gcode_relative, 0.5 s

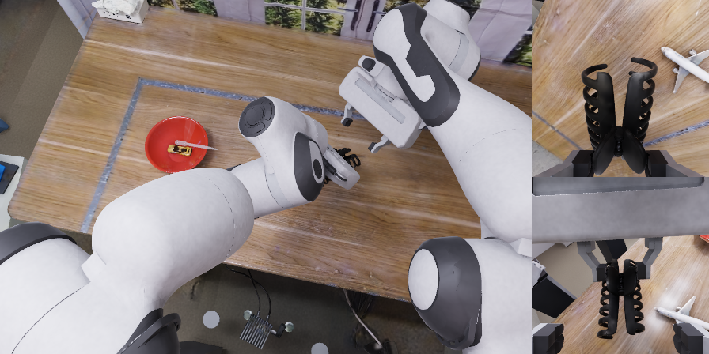R 587 -112 245, -60 35 -72, 70 66 -27, 77. L 535 -60 227, 23 -51 -83, 68 69 -24, 35. Camera 166 11 1022, 35 7 -94, 19 -98 0

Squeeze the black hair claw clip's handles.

T1 G91 G1 X0.2 Y0.1 Z-0.8 A0.0 B-0.1 C0.1 S78.0
T2 G91 G1 X0.0 Y0.0 Z0.0 A0.0 B0.0 C0.0 S30.9
